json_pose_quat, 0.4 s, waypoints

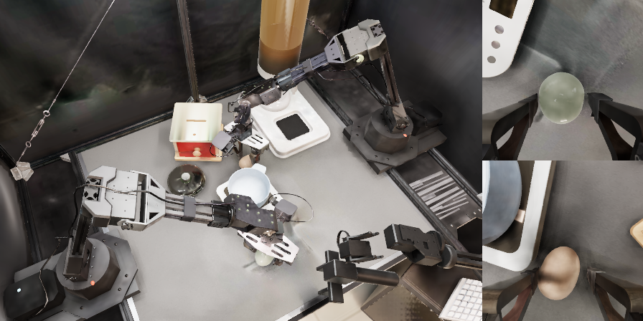R 130 -45 25, -25 9 -96, 92 33 -21, 52. L -158 57 34, 1 -5 -100, -85 -52 2, 51. Camera -411 264 977, 48 -26 -84, -46 -89 1
{"right": {"position": [0.130, -0.045, 0.025], "rotation": [0.130, -0.579, -0.804, 0.035], "gripper": 0.052}, "left": {"position": [-0.158, 0.057, 0.034], "rotation": [0.018, 0.873, -0.487, 0.014], "gripper": 0.051}}

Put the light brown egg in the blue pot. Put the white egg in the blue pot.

{"right": {"position": [0.128, -0.049, 0.021], "rotation": [0.126, -0.580, -0.804, 0.039], "gripper": 0.023}, "left": {"position": [-0.157, 0.064, 0.023], "rotation": [0.005, 0.874, -0.485, 0.014], "gripper": 0.028}}
